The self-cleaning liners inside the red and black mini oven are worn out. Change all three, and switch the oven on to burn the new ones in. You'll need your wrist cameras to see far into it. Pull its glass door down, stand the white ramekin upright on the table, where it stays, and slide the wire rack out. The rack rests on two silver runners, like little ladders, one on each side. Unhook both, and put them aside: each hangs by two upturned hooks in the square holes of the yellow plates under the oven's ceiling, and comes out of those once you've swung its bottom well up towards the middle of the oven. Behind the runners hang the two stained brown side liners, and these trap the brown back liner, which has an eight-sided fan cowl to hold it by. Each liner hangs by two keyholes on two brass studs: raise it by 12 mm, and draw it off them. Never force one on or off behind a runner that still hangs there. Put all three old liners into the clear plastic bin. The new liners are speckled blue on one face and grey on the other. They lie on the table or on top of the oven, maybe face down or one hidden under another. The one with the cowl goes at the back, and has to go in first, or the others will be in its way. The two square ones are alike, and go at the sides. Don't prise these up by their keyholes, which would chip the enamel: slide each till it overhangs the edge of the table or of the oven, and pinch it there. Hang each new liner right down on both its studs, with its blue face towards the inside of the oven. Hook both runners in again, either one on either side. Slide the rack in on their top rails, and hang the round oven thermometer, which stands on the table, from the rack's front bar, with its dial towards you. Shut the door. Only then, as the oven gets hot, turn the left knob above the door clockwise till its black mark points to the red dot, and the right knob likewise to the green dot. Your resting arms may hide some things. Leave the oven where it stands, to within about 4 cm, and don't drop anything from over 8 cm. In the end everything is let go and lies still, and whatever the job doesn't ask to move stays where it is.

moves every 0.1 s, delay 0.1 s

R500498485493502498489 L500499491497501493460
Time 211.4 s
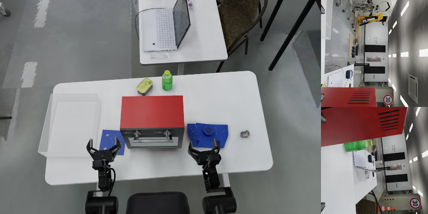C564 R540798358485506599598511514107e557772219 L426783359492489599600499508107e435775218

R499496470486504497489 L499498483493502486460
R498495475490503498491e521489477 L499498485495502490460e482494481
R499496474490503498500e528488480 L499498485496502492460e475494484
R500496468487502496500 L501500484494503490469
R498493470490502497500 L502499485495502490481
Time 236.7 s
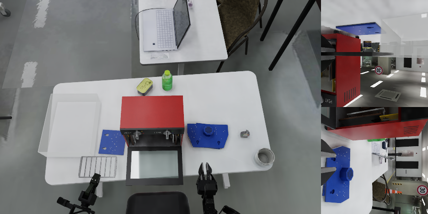C564 R540805327500518598600499500015e597756226 L413816317531498595498400499005e380747214

R465495519 L466515493500498501496
R466496520e471522507 L465514494
R465497521e469522508 L465514494500498501496
R466498521 L465515494500497501496
R467497523 L467514494e505508504
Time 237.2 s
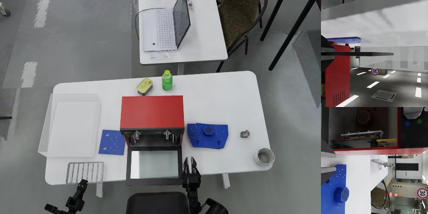C564 R523805335499518598600499502015e585765230 L396824312528499596499400499005e380748216

R467497524 L469514494
R468497524 L468512496500497500496
R479497516 L480506499
R487496518 L489506500
R490498521 L492507501
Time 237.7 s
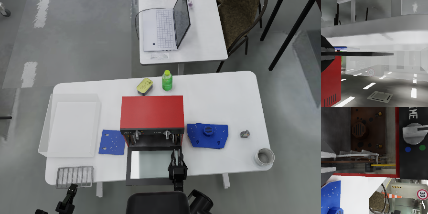C564 R511805344499518598600500501015e574771236 L385830309526500597499400500005e382751219

R489497522 L492507501
R492497519 L493504502
R494497516 L494504501
R495497513 L495503501
R497497508 L497504502
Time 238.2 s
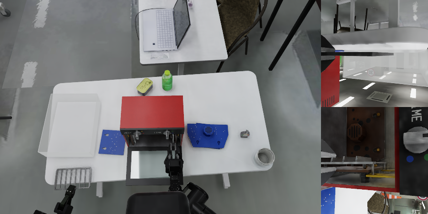C564 R507805351499517598600500501015e569773241 L382833308526500597499400500005e383754222

R499498504 L497505502
R500498503 L497505502
R500498503 L496505502
R500498502 L496505502
R500498502 L497503503
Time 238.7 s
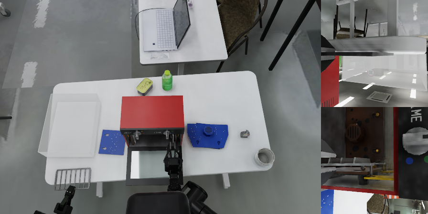C564 R507805352499517598600500501015e568773242 L381836308526499597499400499005e385756224

R500499502 L499502502
Re502499505 L500502500
Re503499505 L501502499
L501502499
L501502499
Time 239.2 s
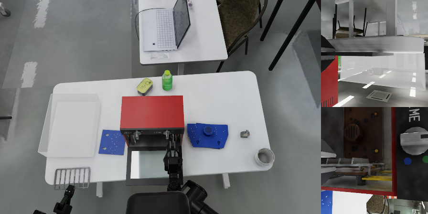C564 R507805352499517599600500501015e569773243 L380836309526499597499400499005e386757225

L501502499
hold
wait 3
R500500506 L501502499500500500520
R501500512501500500500 L501502499500500500520
R500498513 L500501500500500500516
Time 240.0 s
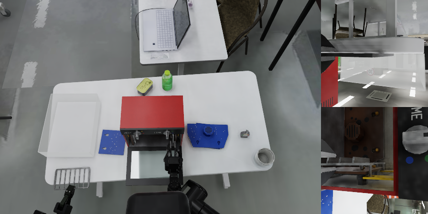C564 R507805354499517599600500501015e569773244 L381837308526499597499400499020e386757226

R500498511 L498498501
R498497508500500505500 L498498501
R496496507500500510500 L499499501
R497496508501500510500 L496499490
R498498509501501508500 L493499479
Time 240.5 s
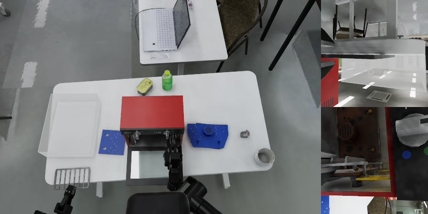C564 R506804358497516599599510502015e567773246 L381836308526498597499400498024e385756224

R499499507500501504484e500499508 L496492474
R499498503500500502484e504498508 L500484477
R499498501500499500492 L502488484
L503489487
L504486491
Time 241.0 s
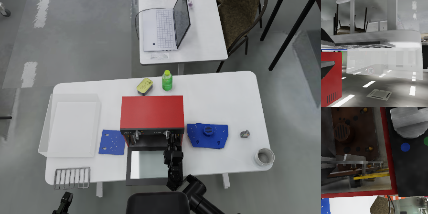C564 R506804360497516599599514501004e566773248 L380831299525498597499400498024e382751217

L504486490
L504490491
L503492493
Re504498506 L502493495
Re505498506 L501494495
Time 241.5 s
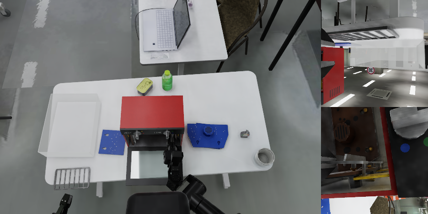C564 R506804360497517599599514501004e567773248 L382825296525498597499400498024e378744213

L501497496
L501500498
R499498499501500504497
R496497497501500509497
R495499495500500510497
